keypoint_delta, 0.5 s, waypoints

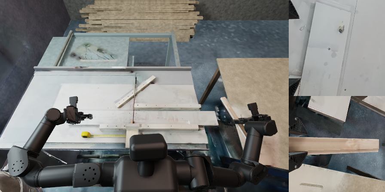R 691 1063 507, -11 87 48, 97 -1 24, 36. L -438 1029 498, -7 94 33, 98 0 20, 108. Camera 1191, 0 83 56, 100 0 0

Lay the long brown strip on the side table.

R593541447572499519502499489 L501498501499499502499499501
